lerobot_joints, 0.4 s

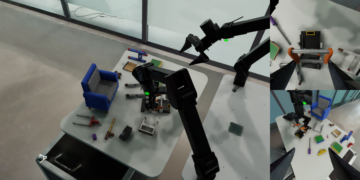R joints -8 64 31 -14 -45 -43, 288 -207 198, 55 64 -54, 79 -61 8, 94. L joints -31 133 103 -62 16 128, 347 30 61, -20 -21 -96, -38 92 -13, 84. Camera 58 757 1024, 32 -58 -75, -88 -48 0
{"right_j1.pos": -8.1, "right_j2.pos": 63.8, "right_j3.pos": 31.3, "right_j4.pos": -14.3, "right_j5.pos": -45.1, "right_j6.pos": -43.0, "right_grip.pos": 100, "left_j1.pos": -31.4, "left_j2.pos": 133.4, "left_j3.pos": 103.3, "left_j4.pos": -62.5, "left_j5.pos": 16.1, "left_j6.pos": 127.5, "left_grip.pos": 90}

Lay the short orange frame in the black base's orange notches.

{"right_j1.pos": -4.6, "right_j2.pos": 73.7, "right_j3.pos": 41.2, "right_j4.pos": -25.9, "right_j5.pos": -47.0, "right_j6.pos": -53.9, "right_grip.pos": 100, "left_j1.pos": -31.8, "left_j2.pos": 133.6, "left_j3.pos": 102.3, "left_j4.pos": -62.0, "left_j5.pos": 19.2, "left_j6.pos": 129.1, "left_grip.pos": 47}
